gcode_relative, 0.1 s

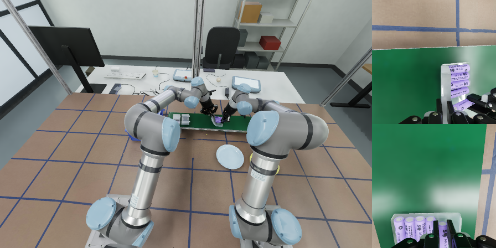R 654 -209 103, 1 24 -97, -100 2 0, 14. L 678 -130 134, -1 -42 -91, -2 -91 42, 9. Camera -115 29 936, 66 3 -75, 6 -100 2

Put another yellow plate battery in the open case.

T1 G91 G1 X-0.1 Y0.1 Z1.2 A0.0 B0.0 C0.0 S28.6
T2 G91 G1 X0.0 Y0.0 Z0.0 A0.0 B0.0 C0.0 S0.5
